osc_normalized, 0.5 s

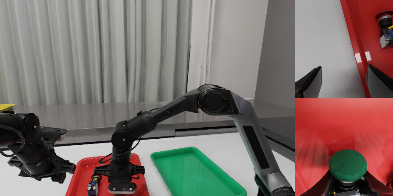R 210 91 32, 26 8 -96, 6 99 10, 26. L 179 276 125, 51 1 -86, -22 -97 -14, 57. Camera -266 91 434, 96 -20 -21, -20 -98 0

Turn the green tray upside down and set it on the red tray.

[0.002, 0.010, 0.004, 0.001, -0.001, 0.002, -0.21, 0.000, 0.000, 0.000, 0.000, 0.000, 0.000, 0.39]
